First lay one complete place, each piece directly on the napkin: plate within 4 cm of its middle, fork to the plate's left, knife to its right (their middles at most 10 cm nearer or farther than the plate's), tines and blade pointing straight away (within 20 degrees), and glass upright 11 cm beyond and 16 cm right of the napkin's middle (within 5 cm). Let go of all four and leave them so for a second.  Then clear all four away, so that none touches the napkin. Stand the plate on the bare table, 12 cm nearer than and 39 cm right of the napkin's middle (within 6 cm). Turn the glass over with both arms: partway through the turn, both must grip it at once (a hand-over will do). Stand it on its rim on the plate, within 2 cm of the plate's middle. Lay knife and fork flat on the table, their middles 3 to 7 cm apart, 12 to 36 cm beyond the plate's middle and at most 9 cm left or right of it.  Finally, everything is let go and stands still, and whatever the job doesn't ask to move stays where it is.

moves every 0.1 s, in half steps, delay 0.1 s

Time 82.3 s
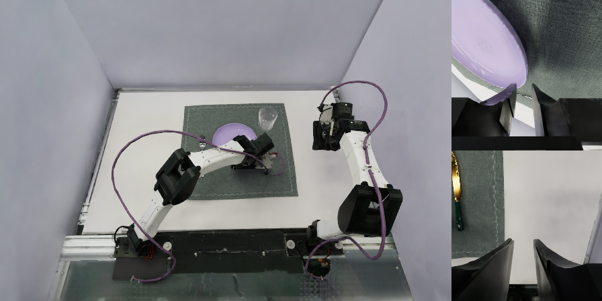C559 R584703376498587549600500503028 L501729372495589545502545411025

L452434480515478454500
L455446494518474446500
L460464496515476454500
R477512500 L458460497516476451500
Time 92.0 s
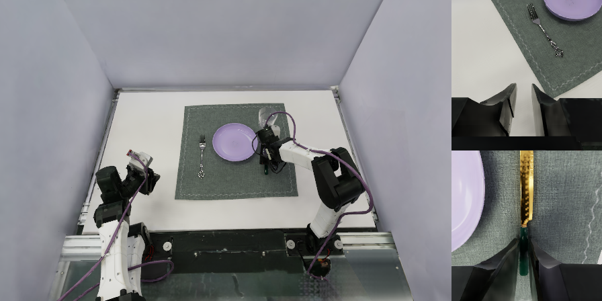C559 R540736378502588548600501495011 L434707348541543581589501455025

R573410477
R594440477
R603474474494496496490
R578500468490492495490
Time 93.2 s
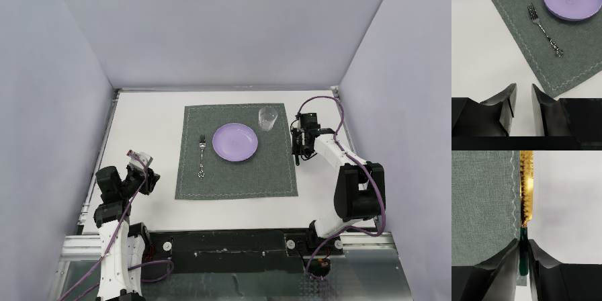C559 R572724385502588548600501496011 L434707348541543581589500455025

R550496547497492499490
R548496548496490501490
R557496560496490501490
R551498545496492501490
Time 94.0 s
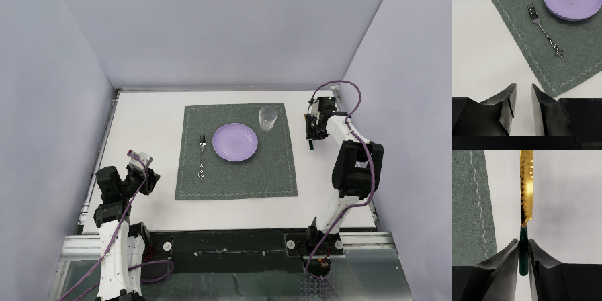C559 R588724403501588548600500499011 L434707348541543581589500455025

R549500539494494502490
R546502538493492503490
R557498553494492502490
R547502540494494502490
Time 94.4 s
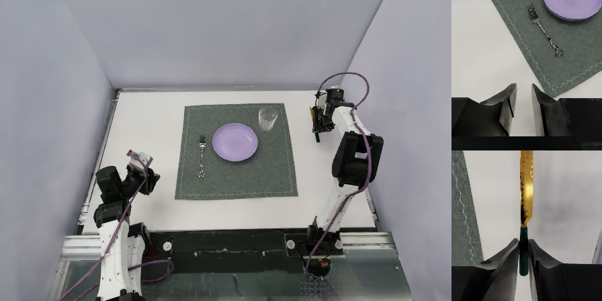C559 R596724413501587548600499500011 L434707348541543581589500455025

R544518532493494503490
R538528526493492503490
R535530532493492503490
R529538519495494504490
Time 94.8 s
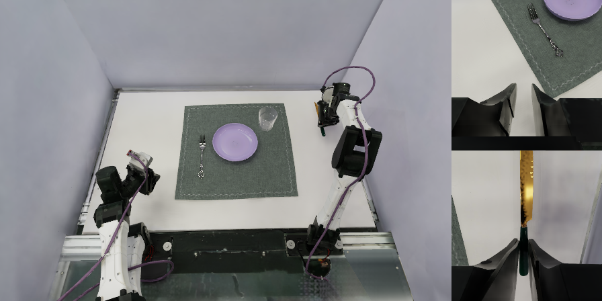C559 R603727420501588547600499501011 L434707348541543581589500455025

R518538508495496504490
R510532503497496503490
R507526506
R507524506
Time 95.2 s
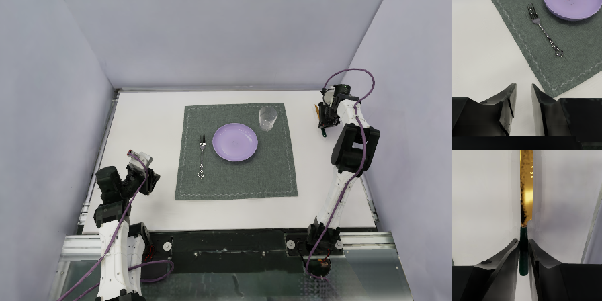C559 R605733421500590544600499502011 L434707348541543581589500455025

R507520508
R507518508
R506522504
R505528502
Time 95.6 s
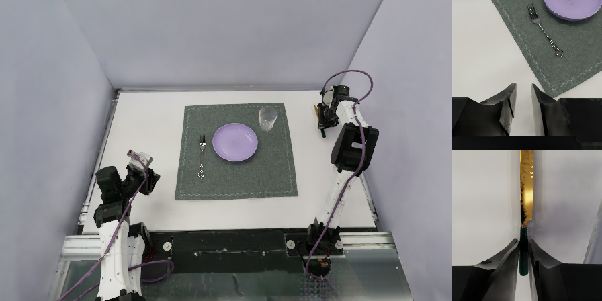C559 R605735422500589546600499502011 L434707348541543581589500455025

R506528500
R505524496
R503522492
R503518492
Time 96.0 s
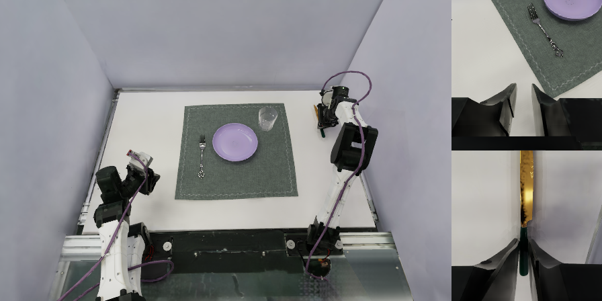C559 R606736423500589546600498502011 L434707348541543581589500455025

R503516492
R503516492
R503516492
R503514490
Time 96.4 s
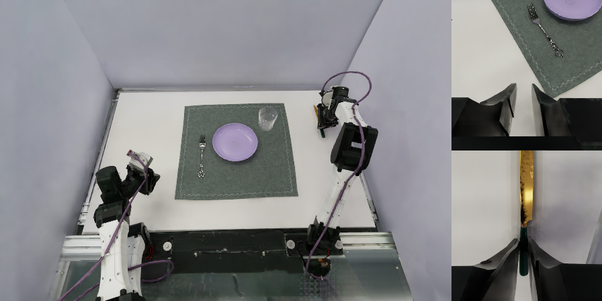C559 R606737423500589546600499503011 L434707348541543581589500455025

R502512493
R499506496
hold
hold
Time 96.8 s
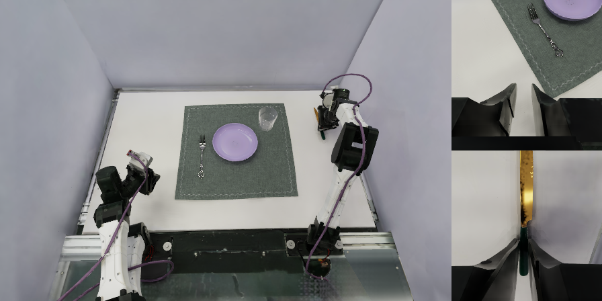C559 R606738422498589545600500503011 L434707348541543581589500455025

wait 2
R500498500500500500515
R500498500500500500515
R500498500500500500514
hold
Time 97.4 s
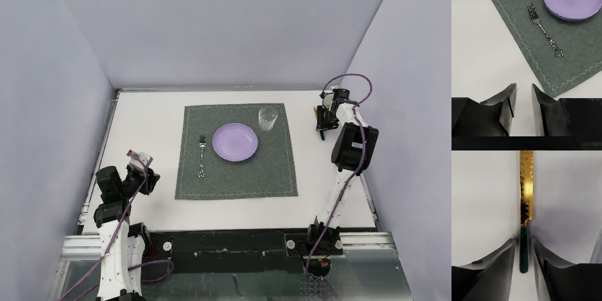C559 R606738422498589545600500503025 L434707348541543581589500455025

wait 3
R500472500
R500448500
R497418499
R496392501
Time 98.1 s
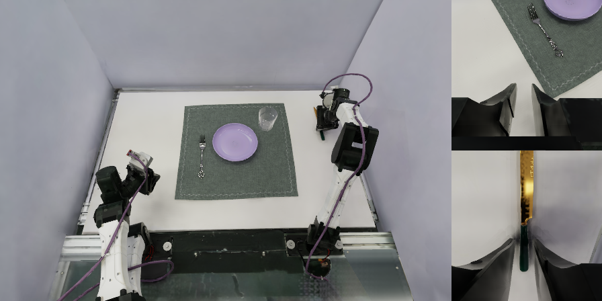C559 R606736422498589545600500503025 L434707348541543581589500455025

R473396485
R447408467503500501500
R437424453
R421434449504502500500
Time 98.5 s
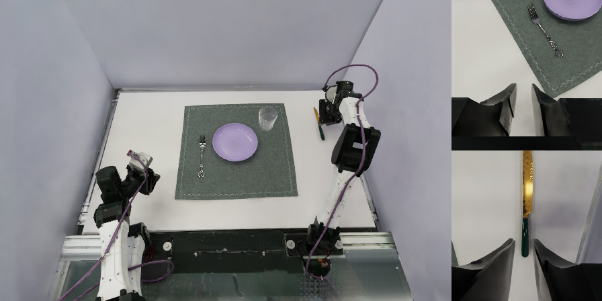C559 R603726420497589545600501504025 L434707348541543581589500455025

R418444452508504499500
R420458451510506498500
R444460472512508498500
R447456479516508496500
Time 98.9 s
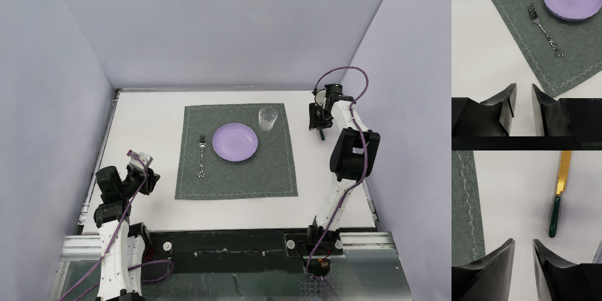C559 R589723411495590544600503507025 L434707348541543581589500455025

R445456480516510496500
R433460465514508497500
R445458478514508497500
R443458479516508496500
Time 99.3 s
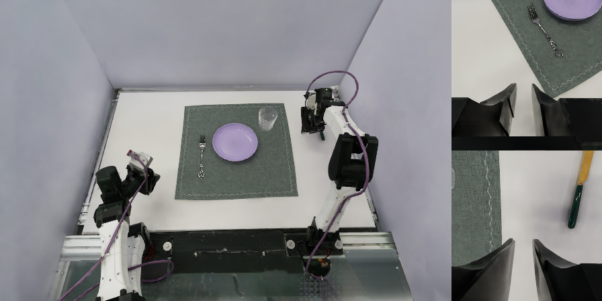C559 R579722406494589546600502508025 L434707348541543581589500455025

R445460478516510496500
R435466465514510497500
R448464475514510497500
R443462479515510499500
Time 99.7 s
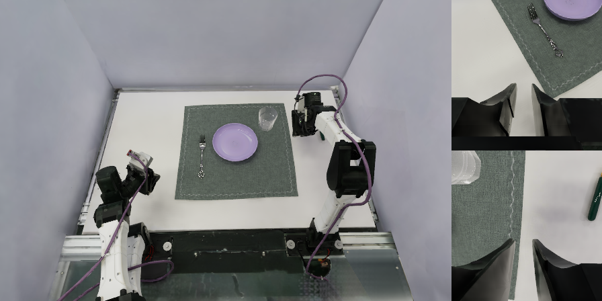C559 R568720400495587548600501508025 L434707348541543581589500455025

R444464481515512499500
R432470472514512497500
R445472478512510498500
R442470483515510499500
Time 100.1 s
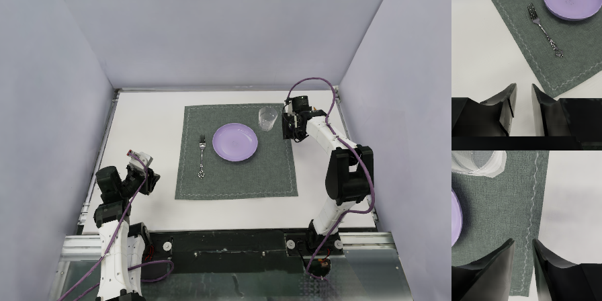C559 R557718396495586550600501509025 L434707348541543581589500455025

R444470487515512499500
R432472483515512499500
R442474488513510500500
R441474492515512499500
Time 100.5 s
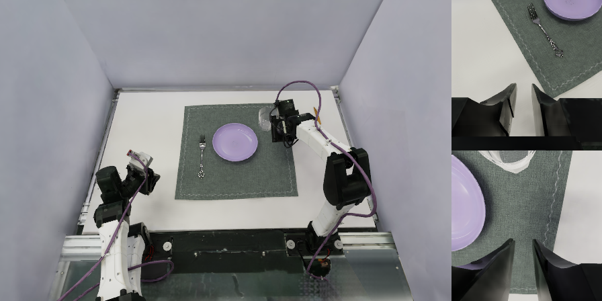C559 R546717393494585552600501510025 L434707348541543581589500455025

R442476498515514499500
R430478501515514499500
R439478504515512499500
R437482509515512499500
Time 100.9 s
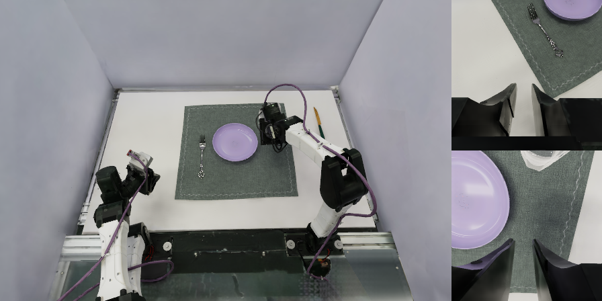C559 R535717390494584554600500510025 L434707348541543581589500455025

R437486513515514499500
R424488514515514499500
R436486511513512500500
R435488510515512501500
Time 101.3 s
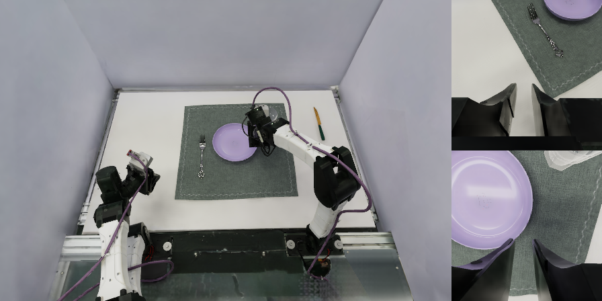C559 R524718388495583556600500510025 L434707348541543581589500455025

R435488510515514501500
R424492507515514501500
R433490510515512501500
R434492506515512501500
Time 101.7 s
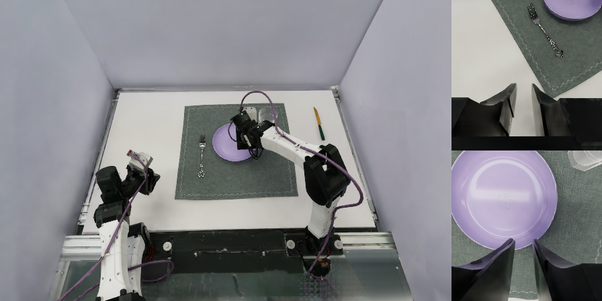C559 R513720387495581558600500509025 L434707348541543581589500455025

R436492505515514501500
R423492506515514501500
R438492504515512499500
R435494499513512500500
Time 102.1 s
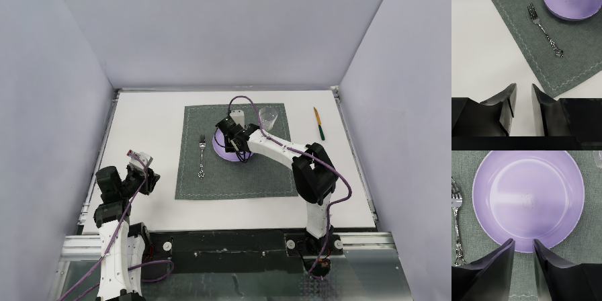C559 R501722385494579561600500509025 L434707348541543581589500455025

R440496499512512498500
R426496498514512497500
R445498497511512496500
R447500490511512496500
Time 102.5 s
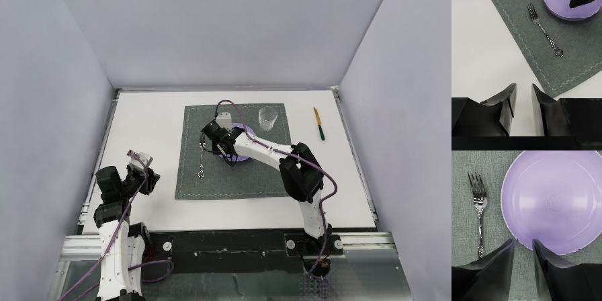C559 R489723384494577563600501509025 L434707348541543581589500455025

R453498494511512496500
R450496498511512496500
R454496498511512496500
R468496495509510495500
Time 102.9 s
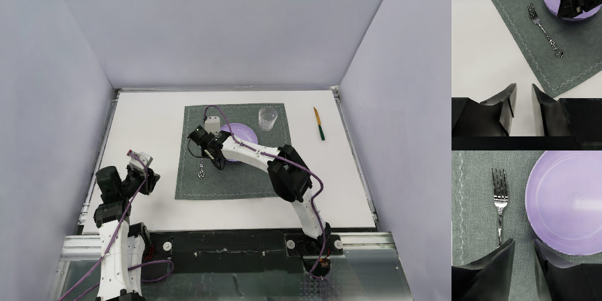C559 R480725382494576565600502508025 L434707348541543581589500455025

R480494497509510495500
R485492501509510495500
R488490502509510495500
R488492502509510495500
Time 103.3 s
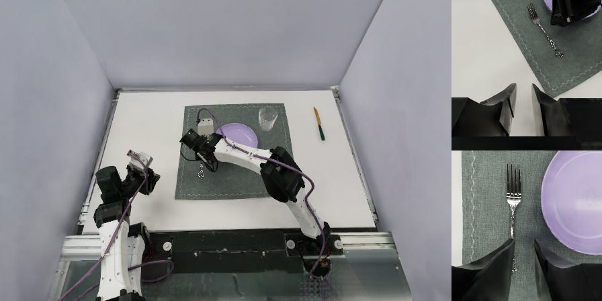C559 R475726381494575565600501507025 L434707348541543581589500455025

R489492500509510495500
R492492501509510495500
R492492501509508495500
R494490502509508495500
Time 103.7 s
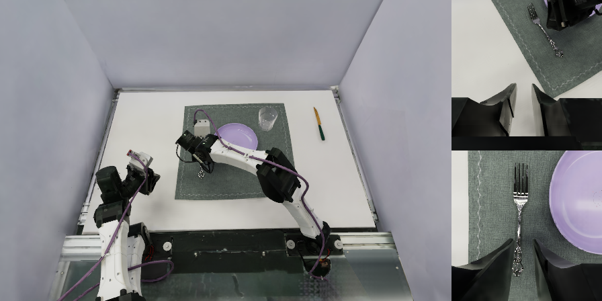C559 R472727381494575566600501507025 L434707348541543581589500455025

R499490503509508495500
R503488503509508495500
R506488504509508495500
R507486506509508495500
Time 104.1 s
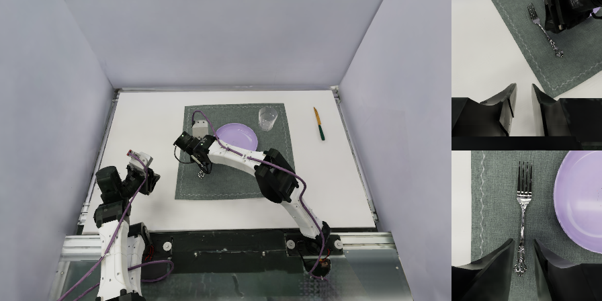C559 R471727380495575566600501507025 L434707348541543581589500455025

R507488506507508495500
R507488506507508495500
R506490504507506495500
R507494502505504496500
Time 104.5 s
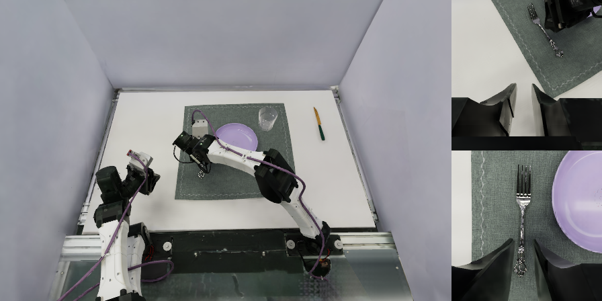C559 R471726381497574568600500505025 L434707348541543581589500455025

R506498500
hold
hold
hold
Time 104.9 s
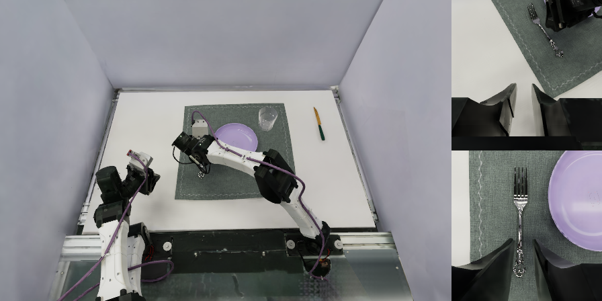C559 R472725381499573569600499503025 L434707348541543581589500455025

hold
R497518503500502500500
R493534505
R491542505
R490546508499502503500
R489536511
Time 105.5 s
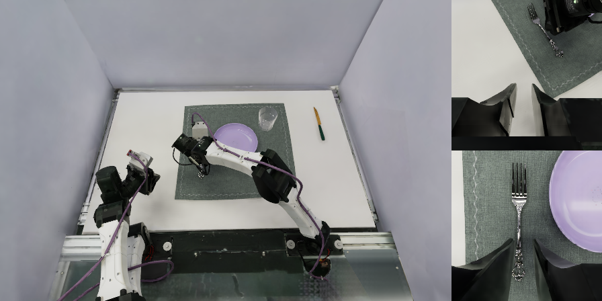C559 R472730381501573568600497503025 L434707348541543581589500455025

R489528511
R491528510
R495530508
R497532508
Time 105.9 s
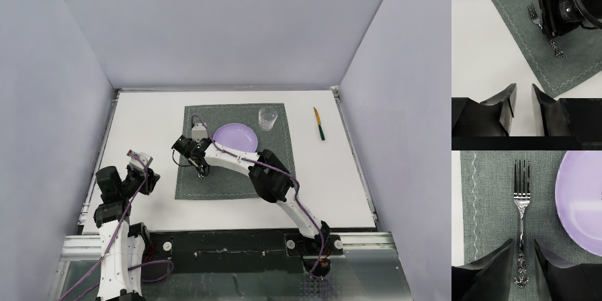C559 R471733382500573569600498502025 L434707348541543581589500455025

R498534507
R500532506
R500528504
R501522504
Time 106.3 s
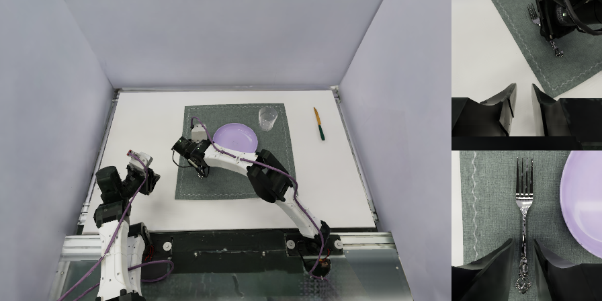C559 R470735382499573569600499502025 L434707348541543581589500455025

R501518504
R503516503
R503516503
R503516503
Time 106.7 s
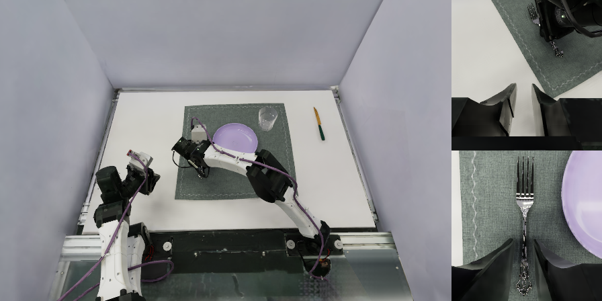C559 R470736382499573569600499502025 L434707348541543581589500455025

R501510504
R501506504
hold
hold
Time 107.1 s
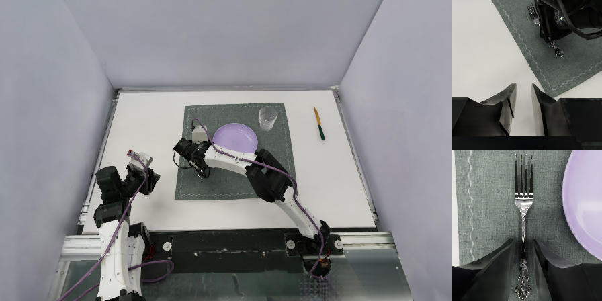C559 R470737383499572569600499502025 L434707348541543581589500455025

hold
R499500496
R499498496
hold
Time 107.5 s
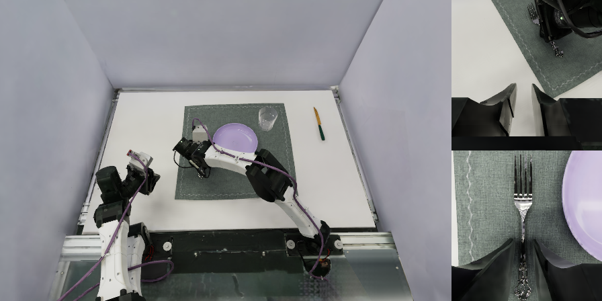C559 R470737383499573569600500502025 L434707348541543581589500455025

R499498498500500500475
R499498498500500500475
R499498498501500497484
hold
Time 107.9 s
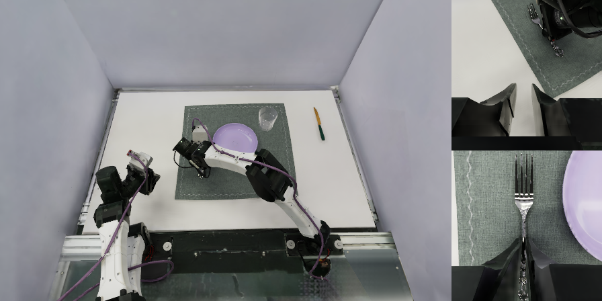C559 R470737383499573568600500502005 L434707348541543581589500455025

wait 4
R503472497
R505444492
R508412486
R506384483
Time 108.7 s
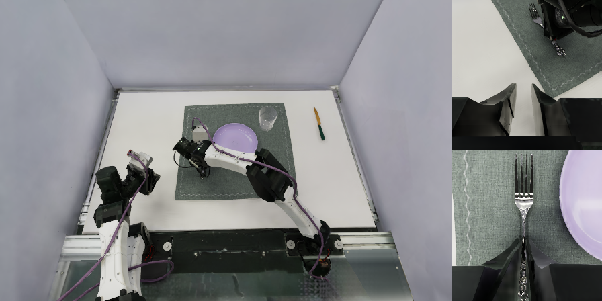C559 R472736382501574567600496502005 L434707348541543581589500455025

R532366482505502507496
R557352481507502508496
R582370486508502510496
R595402492508502510496
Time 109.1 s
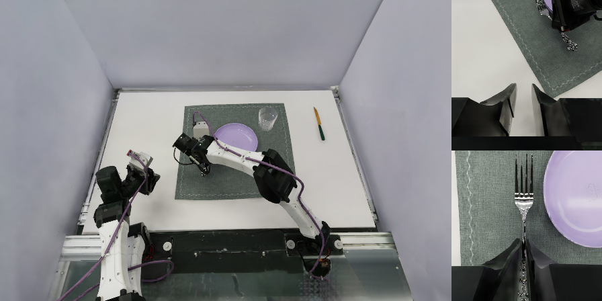C559 R477722378501574567600496503005 L434707348541543581589500455025

R601442502505502507496
R570468510505500507496
R559470510504498511496
R556466507508496514496
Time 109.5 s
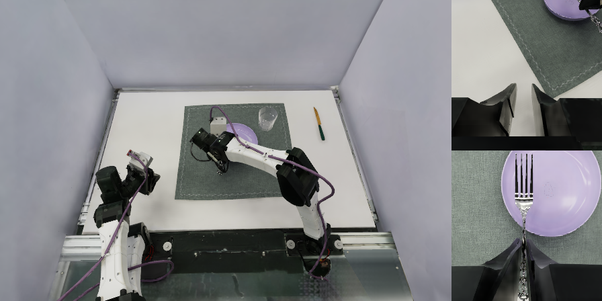C559 R493719378506575566600492500005 L434707348541543581589500455025

R572460503508496514496
R555452509508496516496
R552450514509496518496
R554458512508494516496
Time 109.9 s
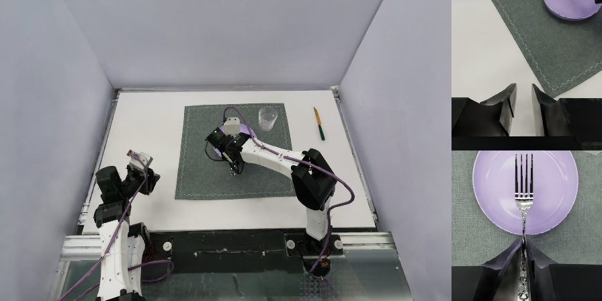C559 R505717378505575566600494500005 L434707348541543581589500455025

R570470504507494512496
R555468505507494512496
R554464507509494514496
R554466507509494514496
